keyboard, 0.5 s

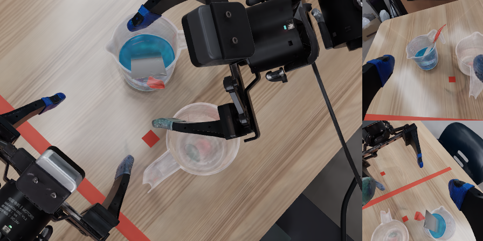R -33 522 179, -91 38 -17, -25 -19 95, 86. L -93 612 148, 55 29 78, 73 28 -62, 90. Camera 816, 0 97 25, 100 0 0

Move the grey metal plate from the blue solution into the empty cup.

R> d33 f103 w41 i20 e12 l9 x24
